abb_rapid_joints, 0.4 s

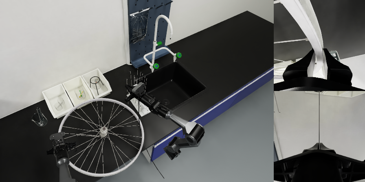R joints 15 71 -56 -1 -8 0, 386 -205 373, 97 25 3, -25 97 -2, 2. L joints -5 87 -58 15 35 -6, 377 304 133, 61 7 -79, 13 97 19, 14. Camera -236 142 1235, 51 -34 -79, -56 -83 0
T_ROB_R: MoveAbsJ [15.1,70.8,-56.2,-1.0,-8.4,0.5], vmax, fine, tool0;
T_ROB_R: g_MoveTo 1.7;
T_ROB_L: MoveAbsJ [-5.2,87.2,-57.9,15.2,35.5,-6.1], vmax, fine, tool0;
T_ROB_L: g_MoveTo 14.4;

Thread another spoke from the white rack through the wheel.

T_ROB_R: MoveAbsJ [24.6,71.2,-55.3,-0.1,-10.9,-0.7], vmax, fine, tool0;
T_ROB_R: g_MoveTo 0.0;
T_ROB_L: g_MoveTo 9.1;
